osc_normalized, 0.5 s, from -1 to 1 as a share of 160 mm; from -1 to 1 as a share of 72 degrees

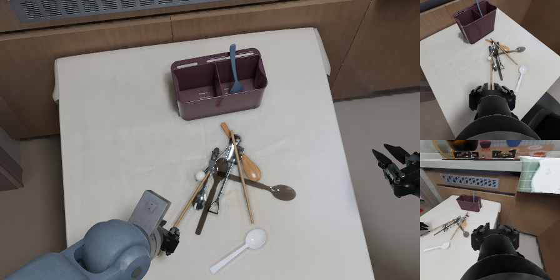R 400 -297 177, 73 23 -64, 30 -96 -1, 22. L 343 107 46, 29 -24 -93, -63 -78 0, 23. Camera 106 60 1154, 34 -5 -94, -14 -99 0

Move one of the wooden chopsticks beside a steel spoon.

[0.000, -0.003, -0.002, 0.000, 0.000, 0.000, 0.57, -0.003, 0.000, -0.001, 0.000, 0.000, 0.000, 0.56]
